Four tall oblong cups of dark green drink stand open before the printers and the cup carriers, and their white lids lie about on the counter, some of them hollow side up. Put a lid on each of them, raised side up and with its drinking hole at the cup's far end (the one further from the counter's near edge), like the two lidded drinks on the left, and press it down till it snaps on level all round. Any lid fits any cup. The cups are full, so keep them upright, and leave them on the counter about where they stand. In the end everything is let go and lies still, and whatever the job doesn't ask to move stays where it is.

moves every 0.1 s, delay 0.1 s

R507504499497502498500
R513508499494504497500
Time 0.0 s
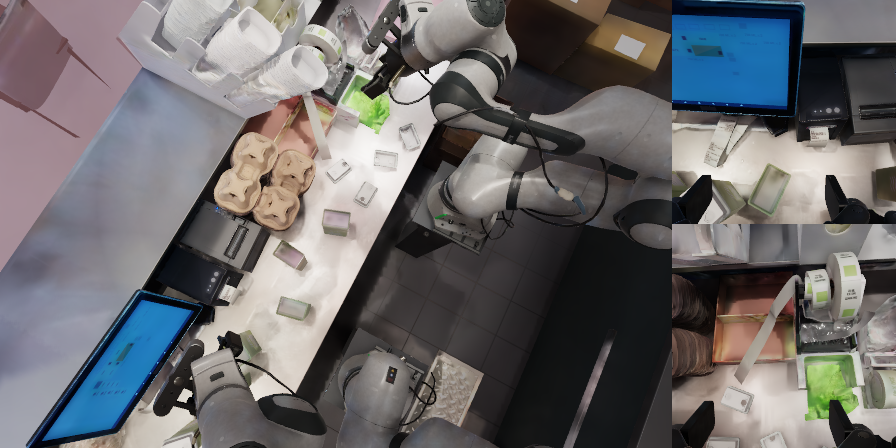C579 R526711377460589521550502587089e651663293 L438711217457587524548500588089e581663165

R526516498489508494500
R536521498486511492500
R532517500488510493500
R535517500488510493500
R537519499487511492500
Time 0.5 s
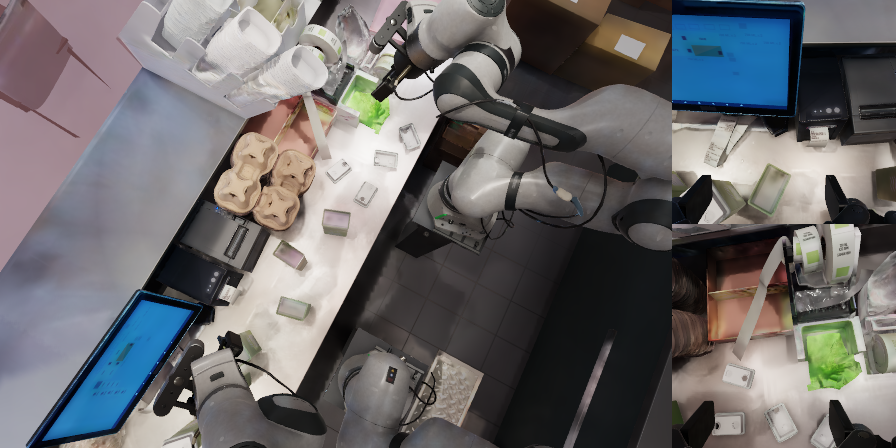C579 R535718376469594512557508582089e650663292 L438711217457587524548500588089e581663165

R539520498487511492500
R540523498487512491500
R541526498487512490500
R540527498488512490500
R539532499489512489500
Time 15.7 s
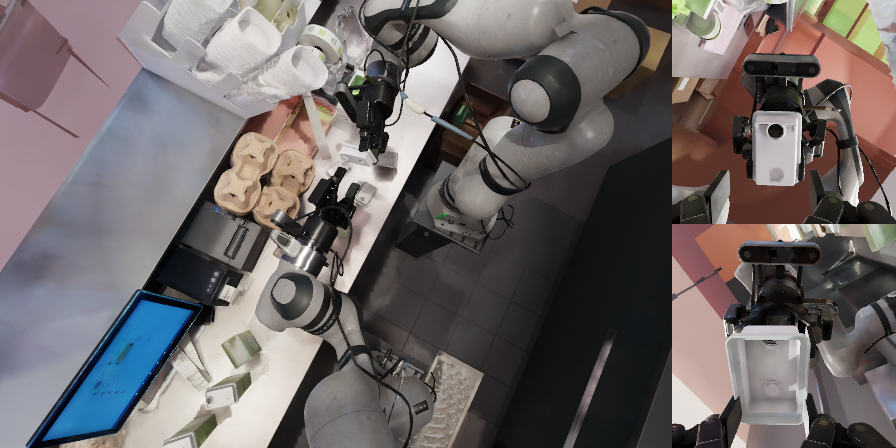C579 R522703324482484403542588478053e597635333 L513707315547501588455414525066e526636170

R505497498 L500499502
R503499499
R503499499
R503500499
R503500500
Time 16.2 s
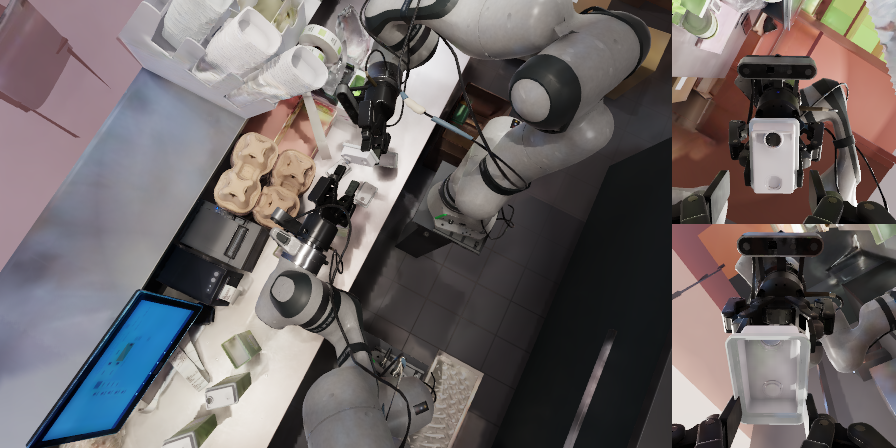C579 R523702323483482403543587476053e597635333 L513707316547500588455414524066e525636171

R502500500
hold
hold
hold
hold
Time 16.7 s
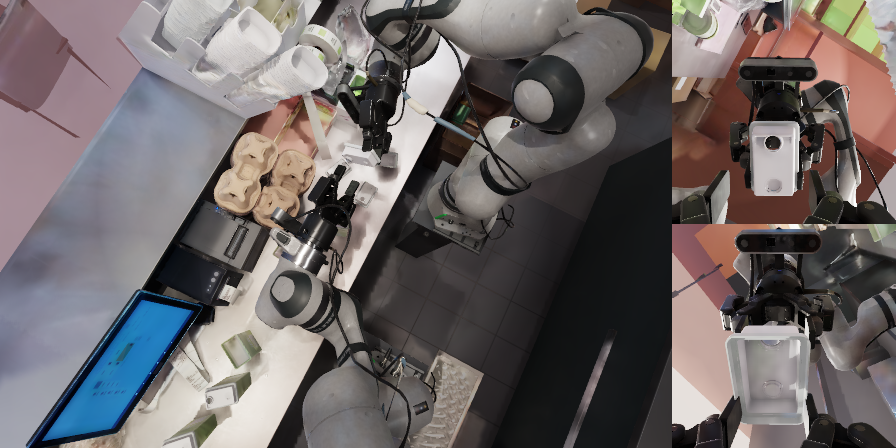C579 R524701323483483403543587477053e598635333 L513706316547500588455414524066e525636171

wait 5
L505500507499499500500
L509499515499498500500
L513500522
L514503528
L511506526498499502500
L507508523497499502500
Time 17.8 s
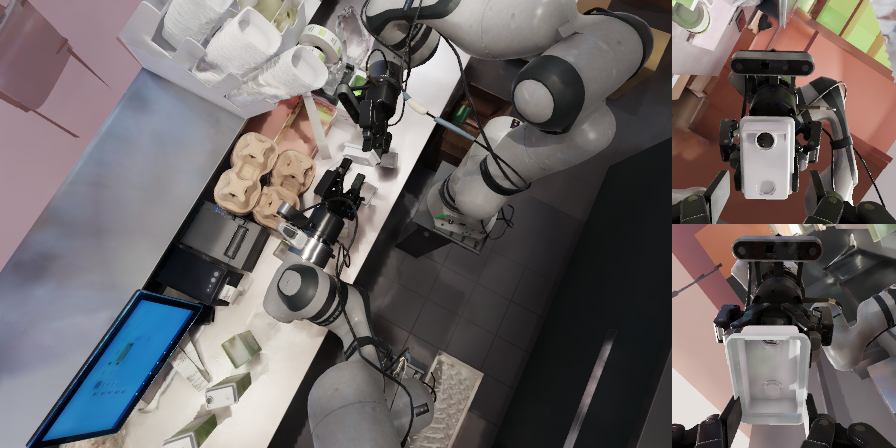C579 R524701323483483403543587477053e598635333 L517704320546498589454414522066e525636172

L504508517497499502500
L501507512497499502500
L500506509498499502500
L500506507498499502500
L500506506498499502500
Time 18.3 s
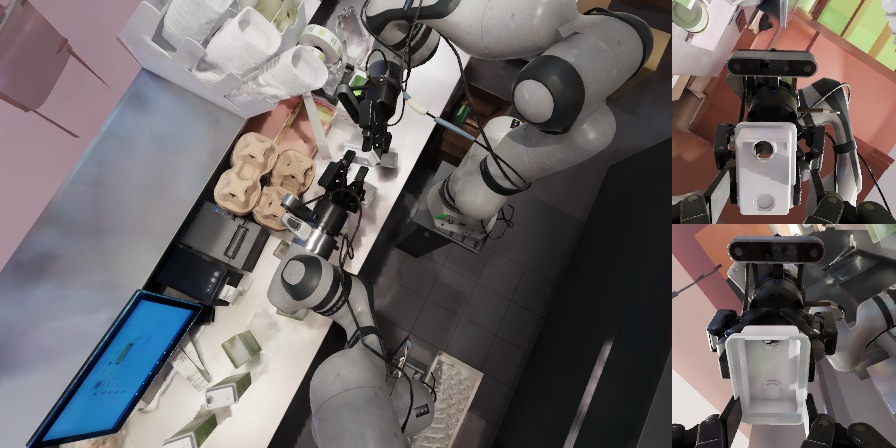C579 R524702323483483403543587477053e598635333 L518705324546498589454414522066e524635176

L501506505498500502500
L501505505498500502460
L500503504499500501460
L500502503499500501460
L499501501500500500460
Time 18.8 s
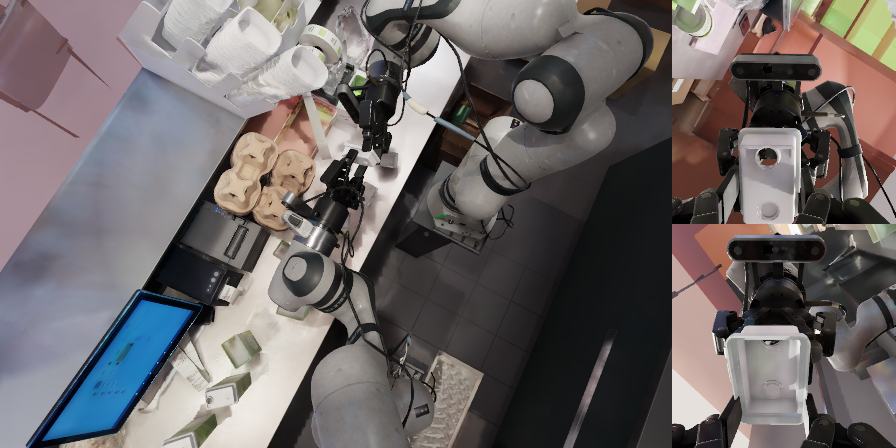C579 R524702323483483403543587477053e598635333 L519706325546500589455414524049e524635177

L499500500500500500460
L500500500500500500460
R500500500500500500521 L500500500500500500460
R500500501500500500521 L500500500500500500460
R500500501500500500521 L500499500
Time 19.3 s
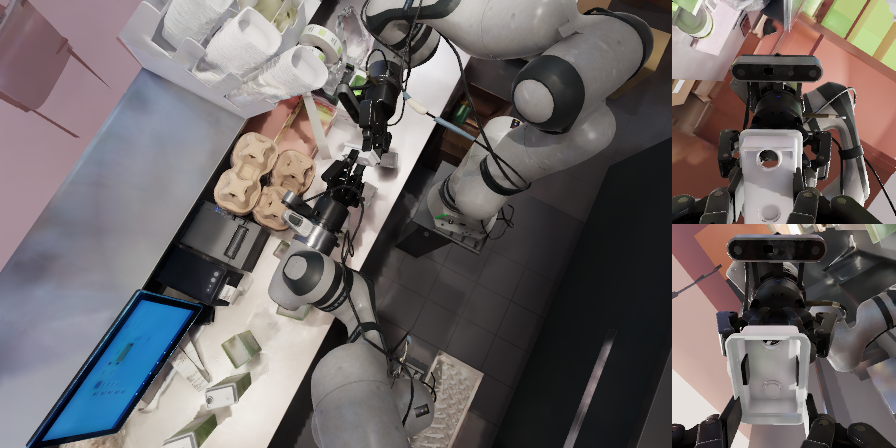C579 R524702323483483403543587477059e598635333 L519706326546501589455414524040e524635178

R500500501500500500514 L500499500
R502502507 L500500499
R503503514
R504504521 L496500492
R506503527 L493501486
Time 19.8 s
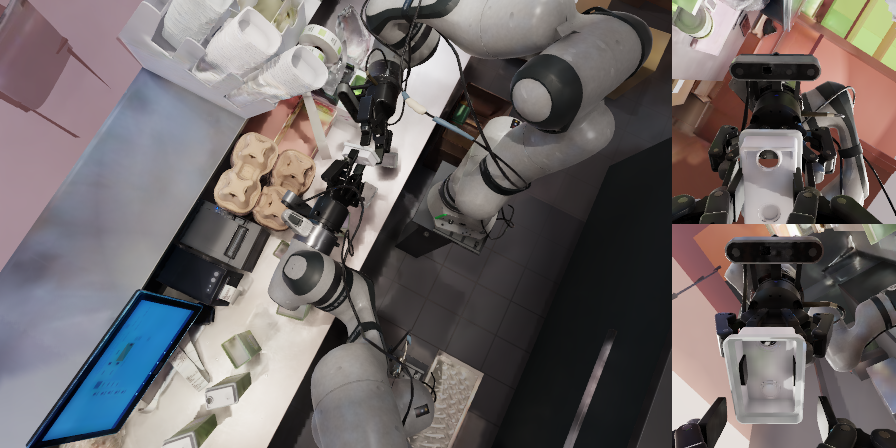C579 R524703325482484403545587478074e596635334 L519706326546501589455414524040e524635177

R507501527500498497500 L486507477495500505490
R508501526501497494500 L482512468491501510490
R508498524503495487500 L480514462487501513490
R508495522505493482500 L480513460486501515490
R508490521506493478500 L481514459484502516490
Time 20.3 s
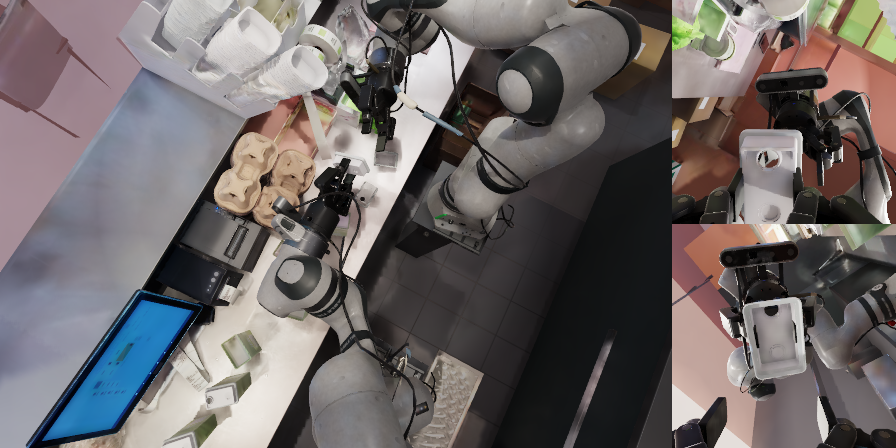C579 R525705333483489402552583481074e593636336 L512712321545515588466412532040e526636174

R509486520507493476500 L483517460483502517490
R510483517508494475500 L484520461483503517490
R511480513509495475500 L484521462482503517490
R511477510510496475500 L484523463482504516490
R512476507510496475500 L483524464481504516490
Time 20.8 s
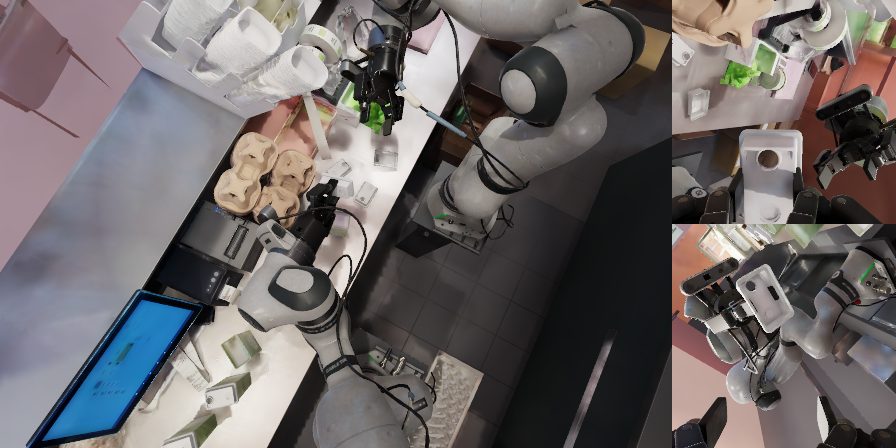C579 R527702340489504401578563494074e596635335 L503720309541546579492416553040e531638166

R511475504511497475500 L482525464481504516490
R511476503511498475500 L482525464481504517490
R511476502511499475500 L481525465481504517490
R511477501512500475500 L481524465480504516490
R510477501512501475500 L481524466480504516490
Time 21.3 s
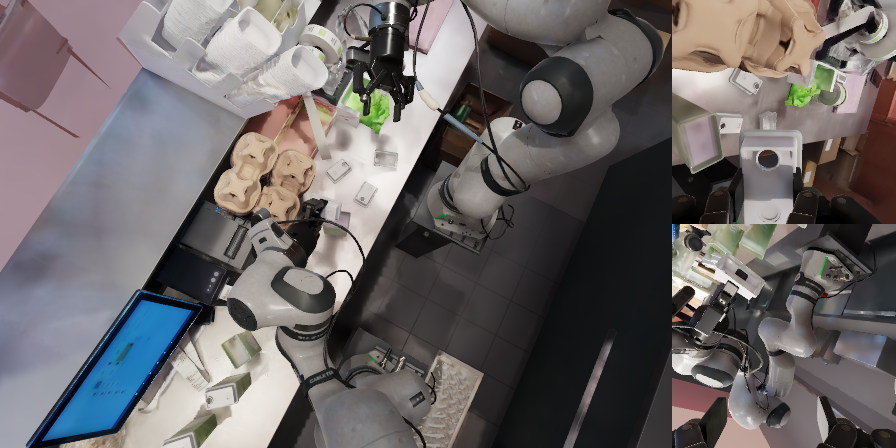C579 R529695342494518402592539501074e601635331 L496728299534569564513429569040e536638166

R510477501512502475500 L481523466480505515490
R510477501513502475500 L481523467479506514490
R511477501513503476500 L481523466479506514490
R511478500511503480500 L480524466478506513490
R510479500509502483500 L480525467477507513490
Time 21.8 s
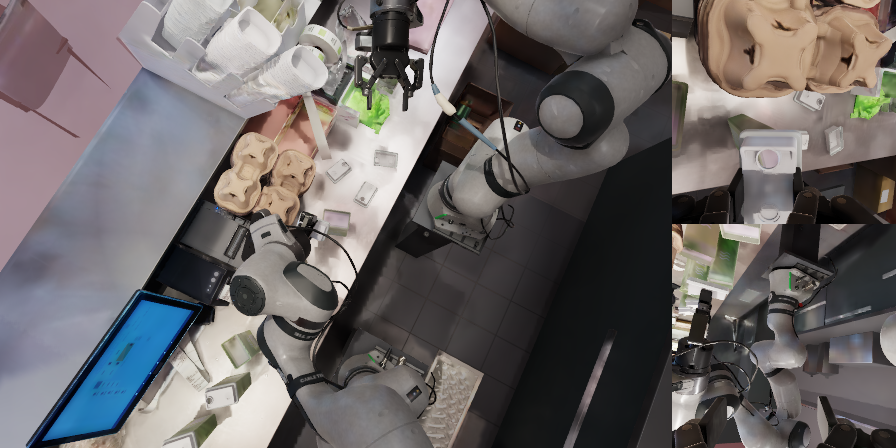C579 R531689344499534406600509502074e606635326 L489737289521588544534452581040e540638169

R509484500505501489500 L480525468477506511490
R507490499502500493500 L481523470479505510490
R506494499501500496500 L484518475482504507490
R505496498 L487515477483503506490
R505496498 L489512479484502505490
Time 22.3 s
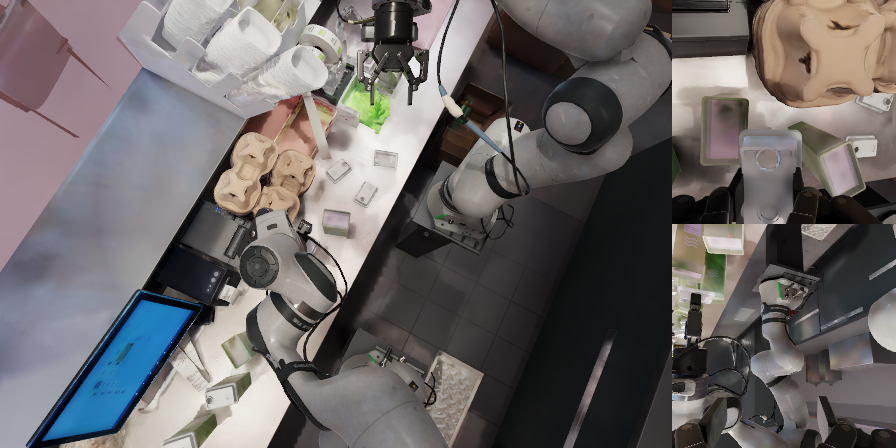C579 R533685344501540408600498500074e608635325 L481745280508598520549478584040e541637175

R505496498 L490511481485502505490
R504496498 L491509482487501504490
R503497499 L492507484489500503490
R501498499 L492506484490499503490
L492506484490499503490
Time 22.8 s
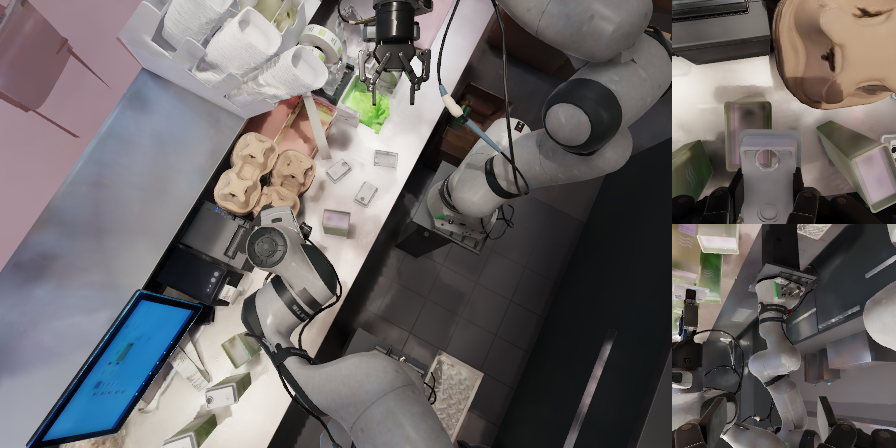C579 R534684344502540408600496501074e608635324 L479748277503600509554491583040e540637179

L492506483490499503490
L494505484491499502490
L495503486493498501490
L496502488494497500490
L496500488495497500490
